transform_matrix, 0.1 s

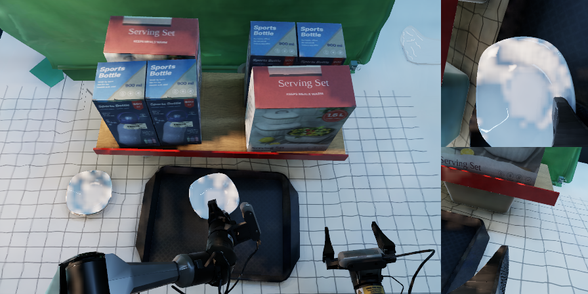R 181 -292 155, 96 3 -26, 9 -98 20, 100. L 233 5 77, 65 -3 -76, -72 -33 -61, 5. Camera -2 6 964, 44 1 -90, 1 -100 0
right matrix: 0.249 0.089 0.964 0.181 0.216 -0.976 0.034 -0.292 0.944 0.200 -0.263 0.155; gripper: 0.100
left matrix: 0.233 -0.720 0.654 0.233 -0.944 -0.329 -0.026 0.005 0.234 -0.611 -0.756 0.077; gripper: 0.005

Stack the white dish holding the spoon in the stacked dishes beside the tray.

right matrix: 0.249 0.089 0.964 0.181 0.217 -0.976 0.034 -0.292 0.944 0.200 -0.262 0.155
left matrix: 0.374 -0.647 0.664 0.242 -0.896 -0.437 0.079 0.045 0.239 -0.625 -0.743 0.086; gripper: 0.000
